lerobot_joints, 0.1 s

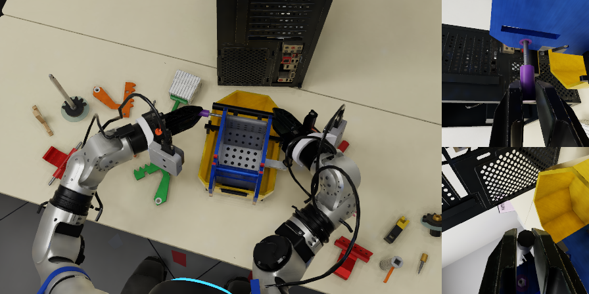R joints -70 5 -69 31 93 61 -73, 423 -27 160, 60 71 -37, -48 -5 -87, 13. L joints -34 43 -5 8 22 -31 -33, 377 109 180, 71 -69 -15, -23 -3 -97, 12. Camera 81 -28 942, 31 10 -95, 30 -96 0
{"right_j1.pos": -70.1, "right_j2.pos": 5.0, "right_j3.pos": -68.9, "right_j4.pos": 30.9, "right_j5.pos": 93.3, "right_j6.pos": 60.7, "right_j7.pos": -73.2, "right_grip.pos": 15, "left_j1.pos": -33.9, "left_j2.pos": 43.0, "left_j3.pos": -4.8, "left_j4.pos": 8.0, "left_j5.pos": 22.3, "left_j6.pos": -31.4, "left_j7.pos": -33.4, "left_grip.pos": 14}

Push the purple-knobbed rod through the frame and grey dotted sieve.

{"right_j1.pos": -70.1, "right_j2.pos": 5.0, "right_j3.pos": -68.9, "right_j4.pos": 30.9, "right_j5.pos": 93.3, "right_j6.pos": 60.7, "right_j7.pos": -73.2, "right_grip.pos": 0, "left_j1.pos": -34.7, "left_j2.pos": 42.3, "left_j3.pos": -5.7, "left_j4.pos": 7.1, "left_j5.pos": 23.1, "left_j6.pos": -29.9, "left_j7.pos": -33.8, "left_grip.pos": 0}
